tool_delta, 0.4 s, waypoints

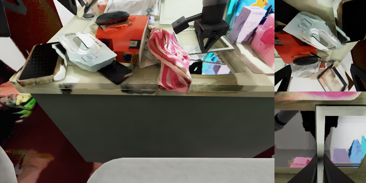R 227 228 420, 15 99 0, 2 0 100, 9. L -158 68 270, 0 82 57, -100 0 0, 89. Base. Camera 236, 0 72 70, 100 0 0

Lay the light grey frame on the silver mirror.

R499439498500500500491 L500500500500500500500
